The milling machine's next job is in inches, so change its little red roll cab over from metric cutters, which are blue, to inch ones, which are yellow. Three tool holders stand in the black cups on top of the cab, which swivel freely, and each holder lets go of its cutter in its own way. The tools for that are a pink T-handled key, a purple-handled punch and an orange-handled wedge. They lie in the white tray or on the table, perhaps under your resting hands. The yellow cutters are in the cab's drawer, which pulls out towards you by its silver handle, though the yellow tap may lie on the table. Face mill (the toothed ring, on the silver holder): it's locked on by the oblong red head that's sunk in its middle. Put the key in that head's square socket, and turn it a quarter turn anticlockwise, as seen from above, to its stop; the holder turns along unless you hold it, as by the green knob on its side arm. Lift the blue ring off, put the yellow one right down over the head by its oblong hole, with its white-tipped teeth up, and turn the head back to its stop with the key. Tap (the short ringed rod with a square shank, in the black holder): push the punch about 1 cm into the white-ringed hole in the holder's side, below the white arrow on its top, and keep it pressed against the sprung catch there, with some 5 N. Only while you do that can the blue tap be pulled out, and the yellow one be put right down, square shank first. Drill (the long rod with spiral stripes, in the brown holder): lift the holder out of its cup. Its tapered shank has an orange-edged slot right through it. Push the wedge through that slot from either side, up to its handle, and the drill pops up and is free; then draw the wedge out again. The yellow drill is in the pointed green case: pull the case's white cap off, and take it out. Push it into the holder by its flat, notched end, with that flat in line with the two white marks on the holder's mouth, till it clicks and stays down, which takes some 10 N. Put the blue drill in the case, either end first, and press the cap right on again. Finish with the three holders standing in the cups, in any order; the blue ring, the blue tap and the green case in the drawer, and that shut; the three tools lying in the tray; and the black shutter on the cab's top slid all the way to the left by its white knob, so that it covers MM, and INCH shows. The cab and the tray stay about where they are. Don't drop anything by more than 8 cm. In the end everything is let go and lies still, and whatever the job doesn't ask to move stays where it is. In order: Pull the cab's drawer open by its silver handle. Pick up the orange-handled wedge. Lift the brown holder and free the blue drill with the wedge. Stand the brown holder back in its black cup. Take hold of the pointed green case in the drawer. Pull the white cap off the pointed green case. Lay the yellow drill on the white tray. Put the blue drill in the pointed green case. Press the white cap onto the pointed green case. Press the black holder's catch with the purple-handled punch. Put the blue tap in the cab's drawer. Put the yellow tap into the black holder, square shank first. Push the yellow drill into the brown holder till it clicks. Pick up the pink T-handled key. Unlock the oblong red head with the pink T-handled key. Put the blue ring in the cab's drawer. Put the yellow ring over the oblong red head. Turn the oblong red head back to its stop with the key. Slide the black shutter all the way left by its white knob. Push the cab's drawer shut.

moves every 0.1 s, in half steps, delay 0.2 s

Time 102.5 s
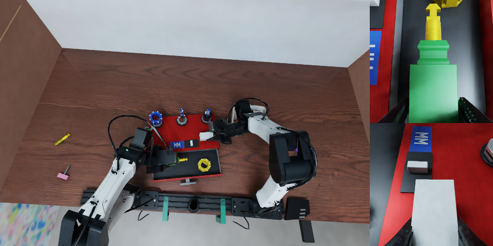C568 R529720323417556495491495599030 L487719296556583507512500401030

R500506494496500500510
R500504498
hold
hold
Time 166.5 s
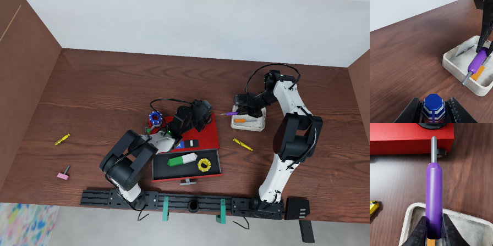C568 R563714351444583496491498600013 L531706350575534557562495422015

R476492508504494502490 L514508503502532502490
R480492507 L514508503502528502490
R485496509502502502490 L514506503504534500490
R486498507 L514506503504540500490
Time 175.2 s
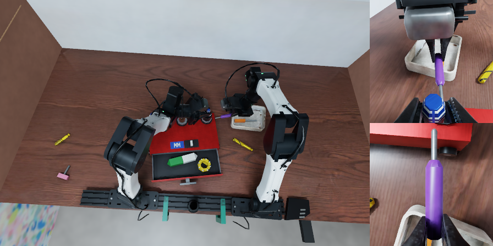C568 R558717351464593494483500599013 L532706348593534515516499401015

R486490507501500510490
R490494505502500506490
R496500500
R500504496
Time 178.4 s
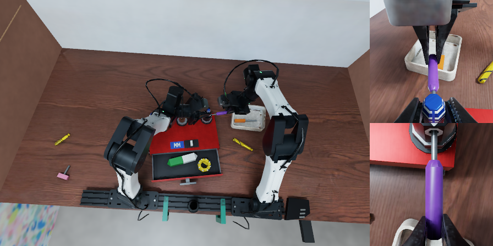C568 R553714352458591495483497598013 L532706348593534515516499401015

R504504502
R504504502
R504504500
R504504500
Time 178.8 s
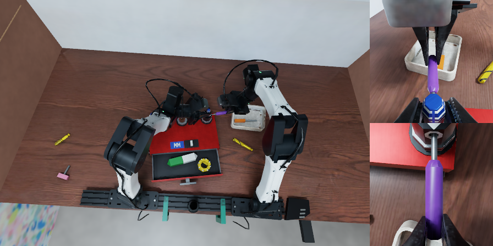C568 R553714352458591495482497598013 L532706348593534515516499401015

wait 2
R496504498
R494504498
R490504497
R488504495498500500490
R488504495
R488504495
R488504495
R488504495
R488504495
R490504495
R492504497
R496504496
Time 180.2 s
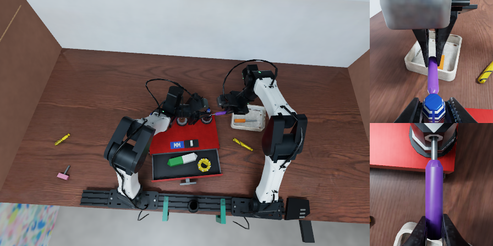C568 R552714352458591494483498599013 L532706348593534515516499401015

R498504496
R498504496
R498502498
R498502498
R498502498
R498502498
R498502498
hold
R498502498
R498502498 L504482500504500498490
L508464497508500495490
R498502498 L506454500508500495490
L504442502508498495490
L506424502510500495490
L506408504512500493490
L506404506512502493490
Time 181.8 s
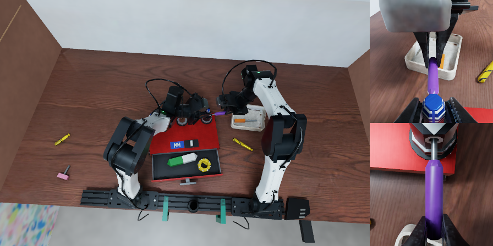C568 R551715352457590494483499599013 L532706348592535516517498402015

L508400503509504491490
L510402501511506489490
L512406499511508487490
L514406499513508485490
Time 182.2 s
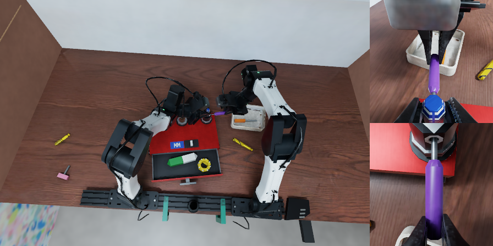C568 R551715352457590494483499599013 L531706348590541517521494402015

L514408499515510485490
L514408499517510483490
L514406499517510483490
L514408497515510483490
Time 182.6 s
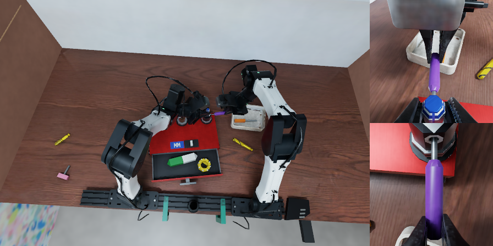C568 R551715352457590494483499599013 L531706348589542516521493402015

L514408497517510483490
L514410497517510483490
L512428499513508487490
L508460501507506491490
L502492504
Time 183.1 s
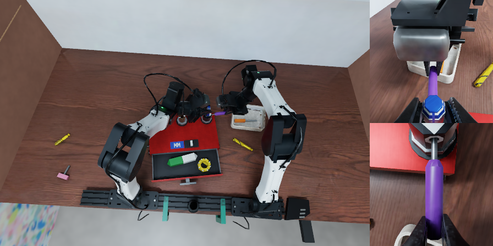C568 R552715352458591494483498599013 L533695348593535515517498401015

L498510506
L498512506
L498512506
L498512506
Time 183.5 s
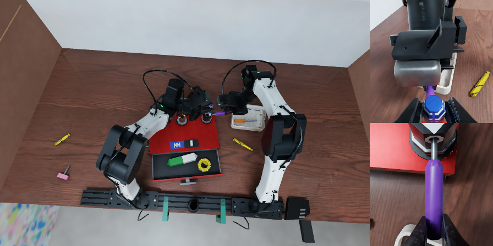C568 R552715352458591494483498599013 L533693347594533514515499401015

L498512506
L498512506
L498512504
L498510502
L498510502
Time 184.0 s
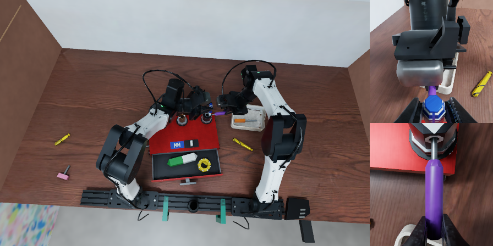C568 R552715352458591494483498599013 L533693348593533515516499401015

L500510500
L500508498
L500506498
L500504498
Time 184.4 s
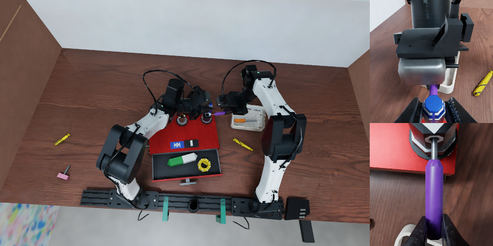C568 R551715352458591494483498599013 L533694348593534515517499401015

hold
L498516494490492505490
L495528488480484507490
L493526484470474508490
L493512480466470508490
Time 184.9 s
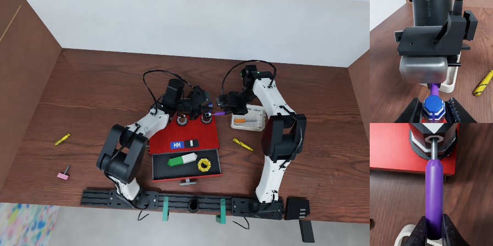C568 R551715352458591494483498599013 L532695349592536517520496402015

L491494481466466506490
L487484481466462506490
L483488479464460506490
L479492479464460506490
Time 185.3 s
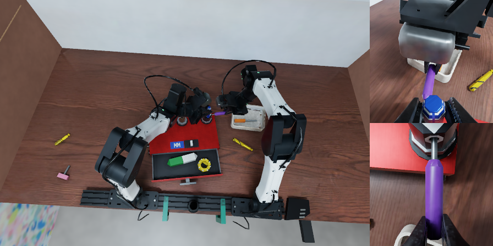C568 R551715352458591494483498599013 L531699346587544524535480408015

L472496476464460506490
L470498472466460506490
L468498466466458504490
L466500464466458504490
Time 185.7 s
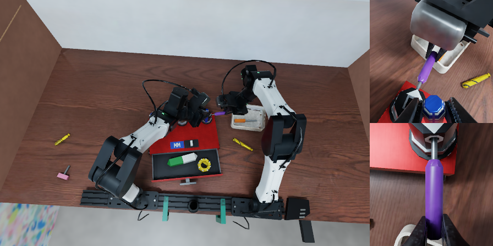C568 R551715352458591494483498599013 L528700342579554530553465423015

L461502462466458506490
L459504463466458506490
L459504461468458506490
L459506461468458506490
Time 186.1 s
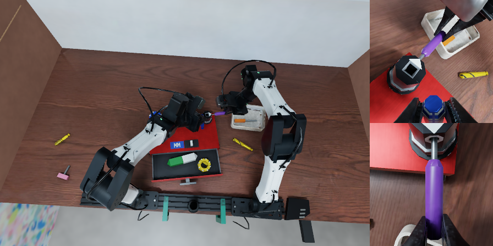C568 R551715352458591494483498599013 L522702336570564533569455443015

L459506461468460506490
L457508461468460506490
L457508459468458504490
L457510457470458504490
